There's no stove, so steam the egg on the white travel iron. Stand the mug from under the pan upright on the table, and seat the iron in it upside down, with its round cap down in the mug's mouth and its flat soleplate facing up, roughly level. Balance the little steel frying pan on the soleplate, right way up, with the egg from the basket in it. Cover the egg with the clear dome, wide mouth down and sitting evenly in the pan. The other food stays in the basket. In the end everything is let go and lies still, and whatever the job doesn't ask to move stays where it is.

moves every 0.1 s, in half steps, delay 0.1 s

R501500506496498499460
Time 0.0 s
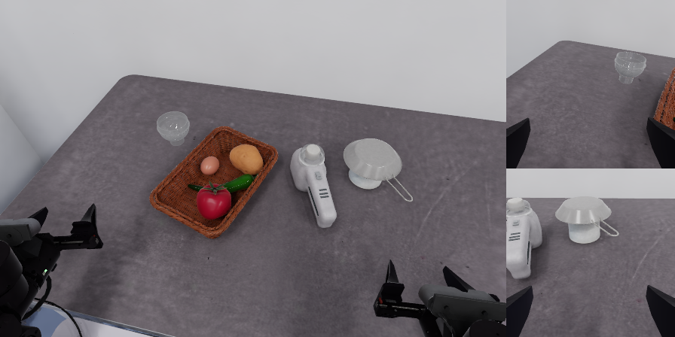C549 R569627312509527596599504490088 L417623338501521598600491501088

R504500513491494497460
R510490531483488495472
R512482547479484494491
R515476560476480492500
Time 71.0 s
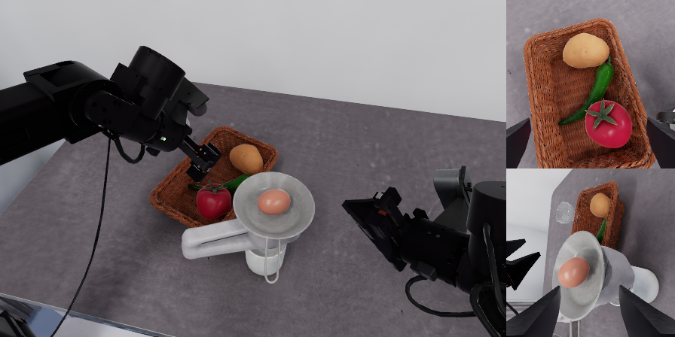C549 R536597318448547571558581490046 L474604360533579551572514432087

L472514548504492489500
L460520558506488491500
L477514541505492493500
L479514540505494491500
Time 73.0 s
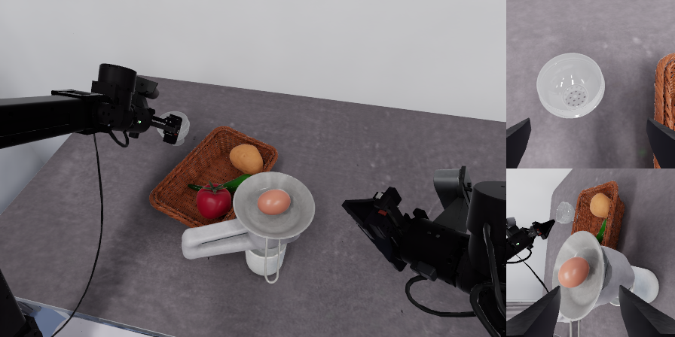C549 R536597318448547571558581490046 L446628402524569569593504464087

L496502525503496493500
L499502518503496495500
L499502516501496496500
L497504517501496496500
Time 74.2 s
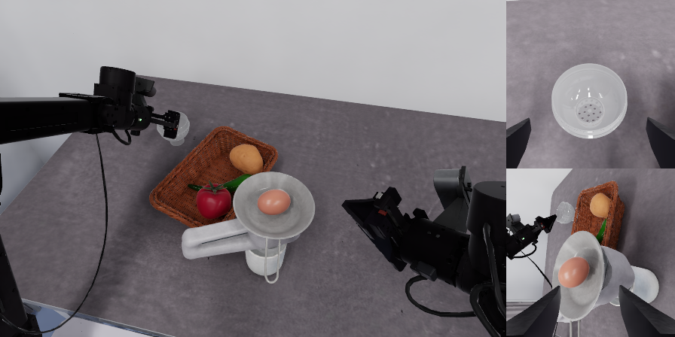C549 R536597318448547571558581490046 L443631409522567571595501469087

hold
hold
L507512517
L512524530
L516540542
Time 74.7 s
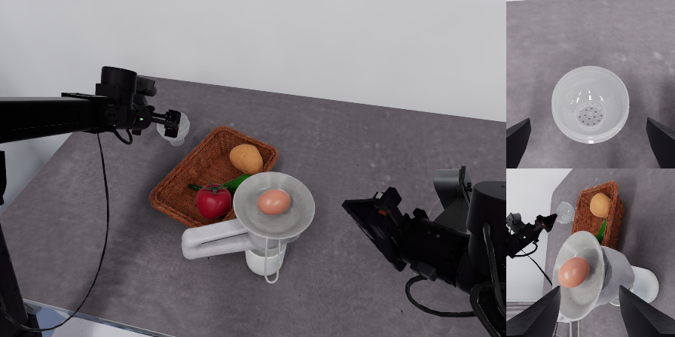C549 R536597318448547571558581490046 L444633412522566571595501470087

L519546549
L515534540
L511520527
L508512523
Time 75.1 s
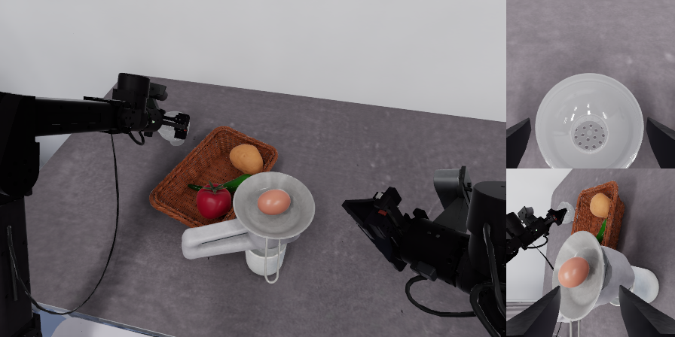C549 R536597318448547571558581490046 L446640419523567571595500469087

L507506515
L503506504
hold
hold
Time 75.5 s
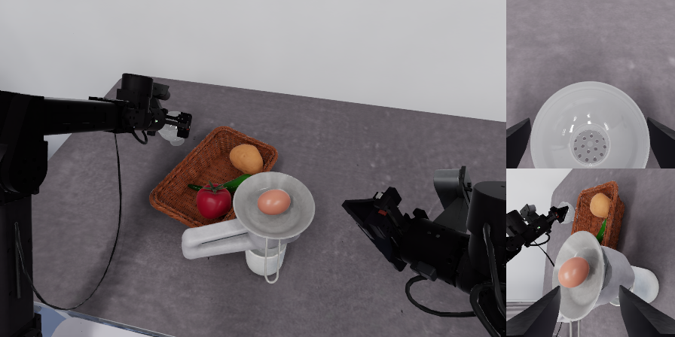C549 R536597318448547571558581490046 L447642420523566571595500469087

L502498502500500500460
L502498502500500500460
L502500500500500500460
L502502498498500500460
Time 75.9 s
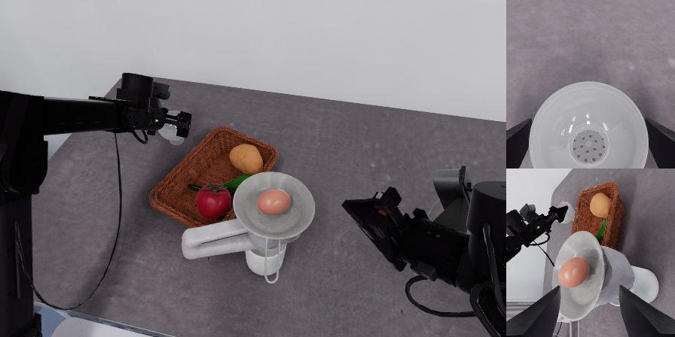C549 R536597318448547571558581490046 L447641421523566571595500469084

L502502500498500500460
L500488500
L500474500
L500448498
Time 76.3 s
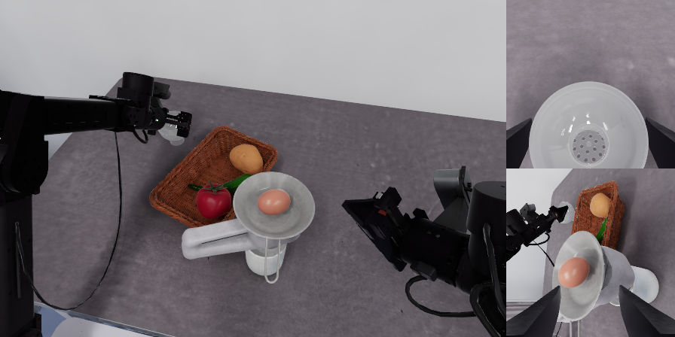C549 R536597318448547571558581490046 L447641420523568570595500469084

L502422498502500498490
L502438500
L506444491498500488490
L513444479492500479490
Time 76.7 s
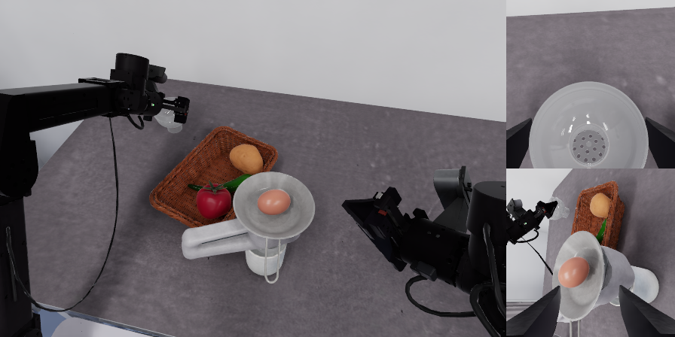C549 R536597318448547571558581490046 L448630420523567571595499470084

L523430469492500467490
L529424468493500459490
R494494509503500506519 L534434461490500455490
R487490519504500511519 L535442455488500455490
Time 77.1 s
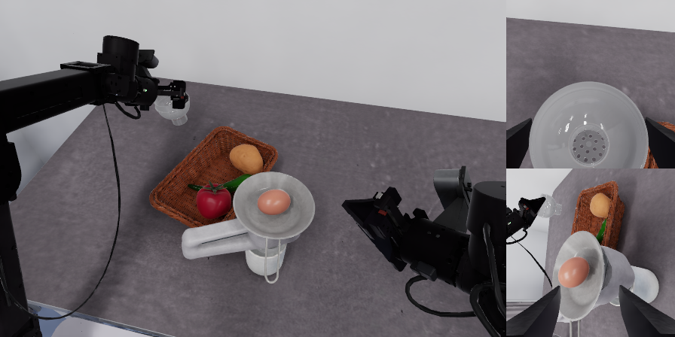C549 R536597319448546572558581490054 L452617415538563568593475471084

R488490514502500510510 L523462469493500471490
R479482528505502517500 L523464469493500473490
R465472545507504525500 L528462465492500469490
R469472544506504523500 L529460468495502470490
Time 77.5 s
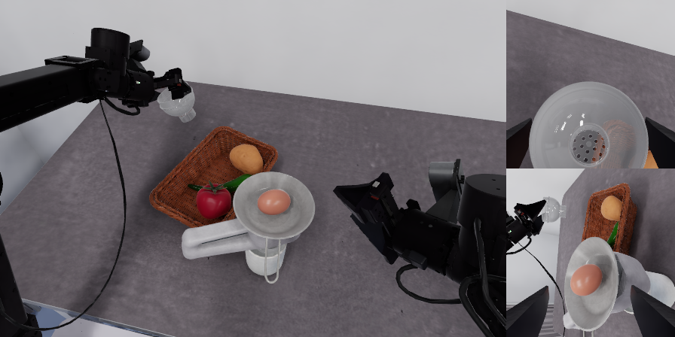C549 R532594324443539573549587492064 L457610408548558565586456475084

R472468546506506521500 L529456470497502470490
R467466553508506523500 L530460464495500470490
R467464553508506523500 L531460466495500470490
R467458555510506523500 L533456466494500468490
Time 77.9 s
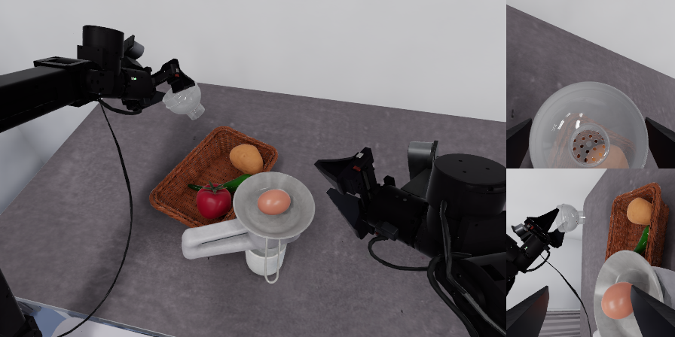C549 R525590333440529575537593494064 L462603403558551563577441477084

R464456559508504525500 L532454462494500467490
R468462550508504521500 L530460464495502470490
R468462550508504521500 L532456464496502468490
R465460555508506521500 L533456460494500467490
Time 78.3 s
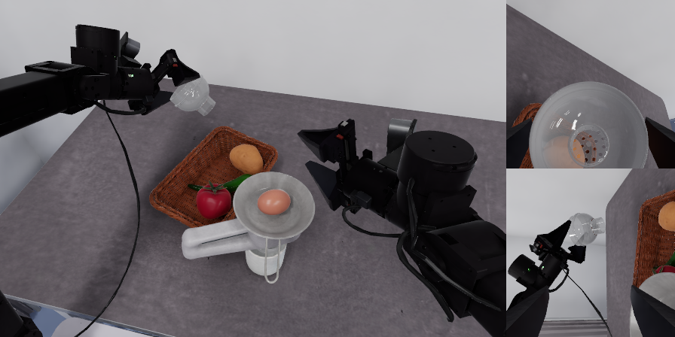C549 R519585342438518576525597497064 L467597396566542562565426481084

R472470546507504517500 L529460466497500472490
R472470546507504517500 L531456466496500468490
R465466553505504519500 L533454460493500463490
R474474537505504515500 L527464469497502472490
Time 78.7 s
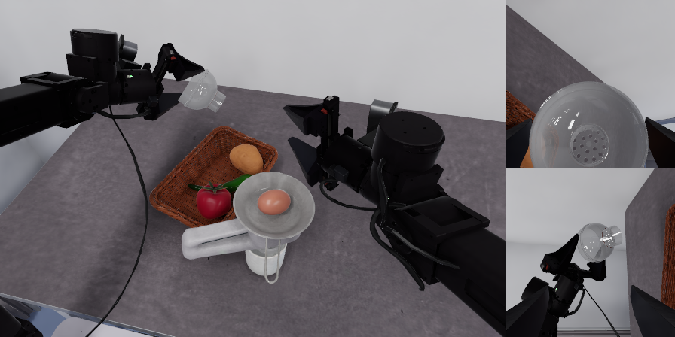C549 R512580353438509578513599499064 L474590389573530561547413486084

R478480534504504513500 L525460469497500470490
R473476541505504515500 L526460463494498465490
R479482530504502511500 L521466472497500474490
R487486519504502509500 L518464476499500474490
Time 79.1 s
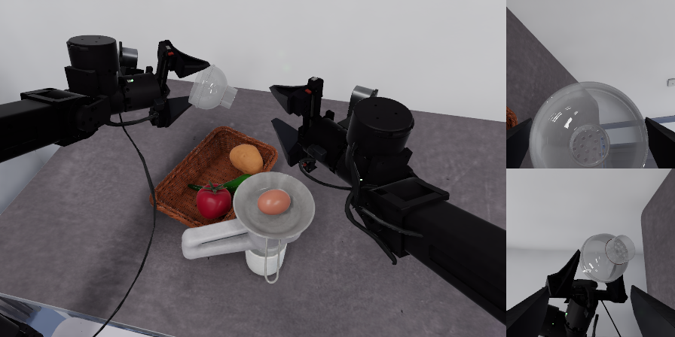C549 R507579358439504579507600501064 L478585384577520560532406490084

R489486518503502508500 L518468474497498472490
R489490518501502506500 L519468472497500472490
R490492514 L513466479497498474490
R494492509501500504500 L509472484498498478490
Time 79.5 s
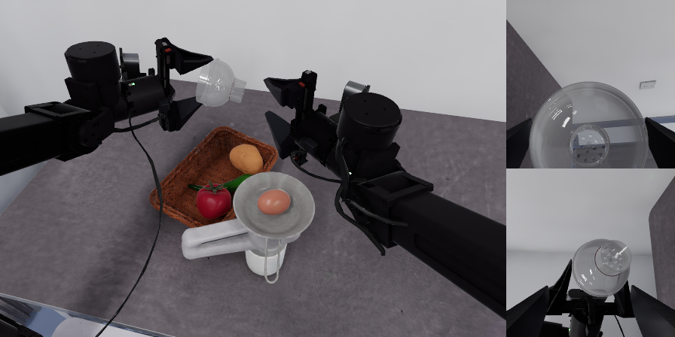C549 R506577361439501579504600502064 L481581379579510560517402494084

R495494507 L508476486499498482490
R495496507 L506480487499498484490
R495494505501500504500 L506480487500498486490
R497496505 L503484491503500491490
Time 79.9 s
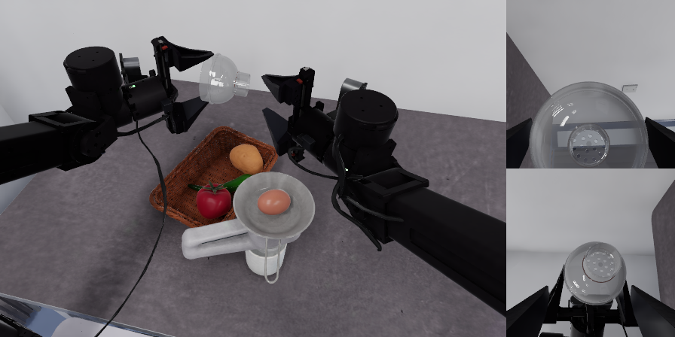C549 R505577362439500579502600502064 L483578377579503561506400497084

R497496505 L503484491502500489490
R495496507 L502484489500500488490
R495496507 L503486491500500490490
R497498505 L501488494
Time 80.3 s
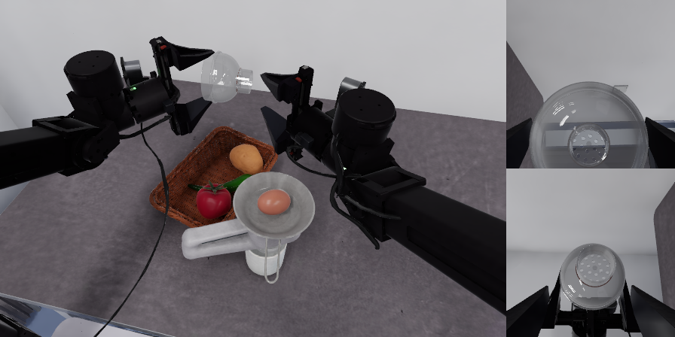C549 R505576363439499579502600503064 L484577376580499560500400498084

L499492496
L497494496
R498498502 L497494496
L497494496
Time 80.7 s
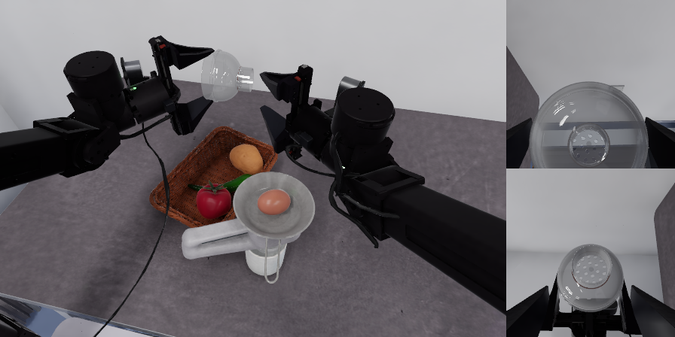C549 R504576363439499579501600503064 L484576376580498561499400498084

L498494498
hold
hold
hold
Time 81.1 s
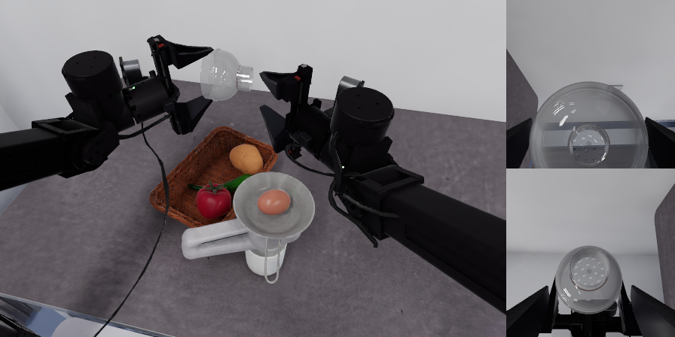C549 R504576363439499579501600502064 L484576376580497561499400497084

R492498512500502502500
R484498523
R472498539
R464498549
R470500538
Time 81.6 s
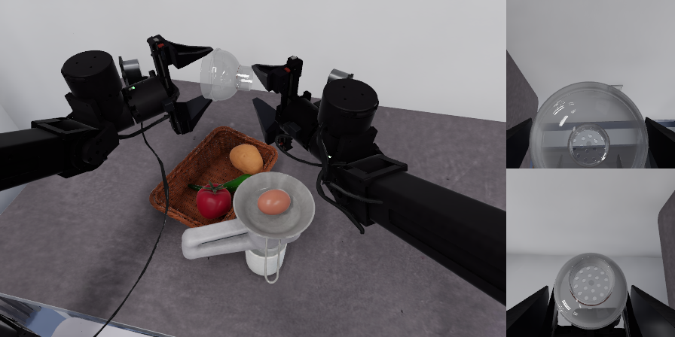C549 R499575371440498580500600503064 L484576376579497561499400497084

R482504524
R494502511
R499504504
R500506502498502498460
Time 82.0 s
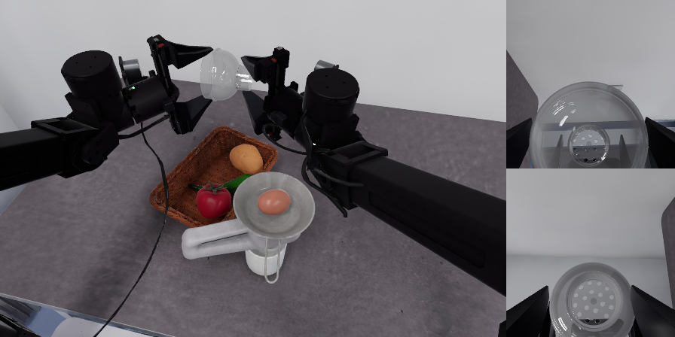C549 R497575373440498580500600503064 L484576376579497561499400497084

R500504502500502498460
R500504502500500498460
R500502500500500500461
R498502500500500500461
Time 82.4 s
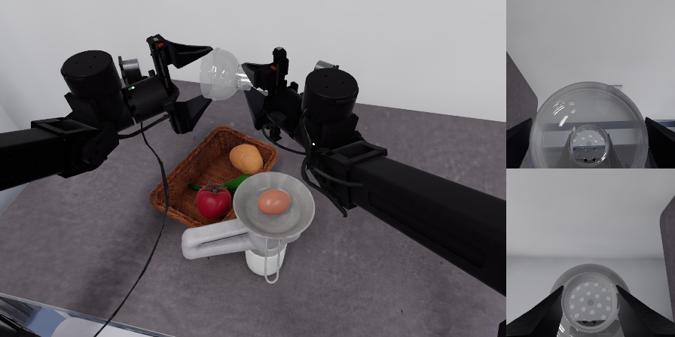C549 R497575373440498580500600503040 L484575376579497561499400496084

R500502500500500500461
L500502500500500500514
hold
hold
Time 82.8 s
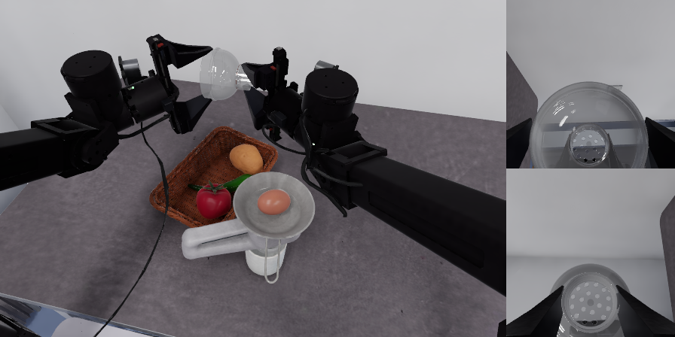C549 R497575373440498580500600502040 L484575376579497561499400496087

hold
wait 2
L476502482
L453502464
L460498469
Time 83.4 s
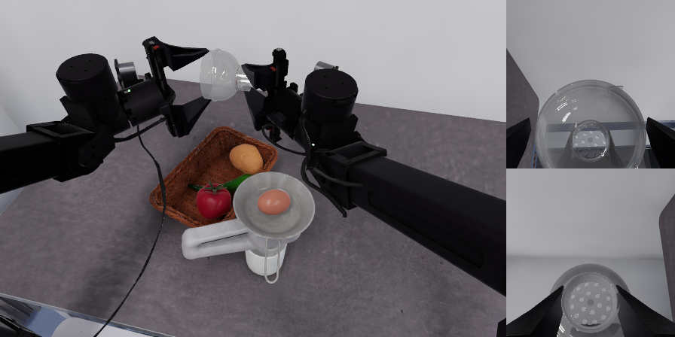C549 R497576373440499580500600502040 L479576373579497562499400496087

L468498481
L468504490
R501500496501498494490 L479500494
R501500492502498487490 L495500495
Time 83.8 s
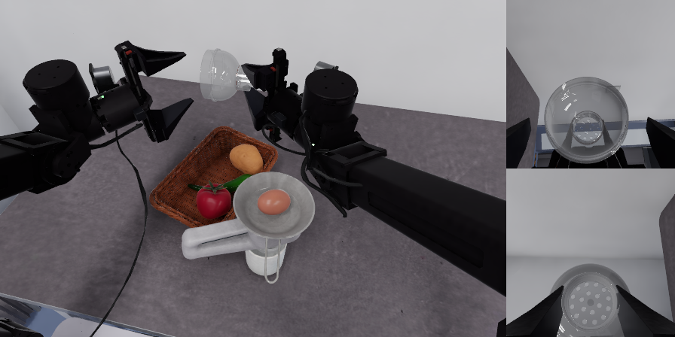C549 R497576373440499580501600503040 L473575371578496562499400495087

R505502481501494473490 L501502496
R506504475500490464490 L502502498
R509504468501488457490
R510506466500488455490
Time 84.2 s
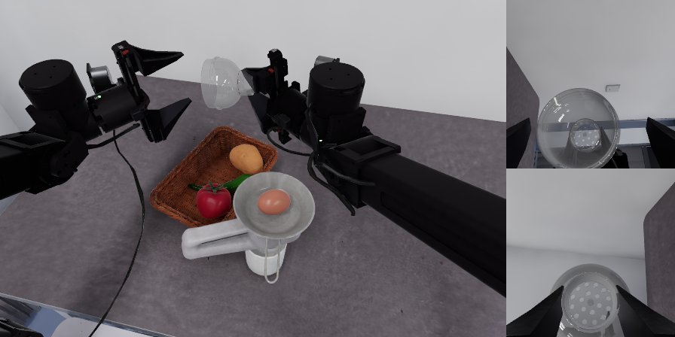C549 R498576369438510578521598504040 L473576370579497561499400496087

R511508461500488453490
R513506459502490453490
R515506457502490453490
R514506455500488453490
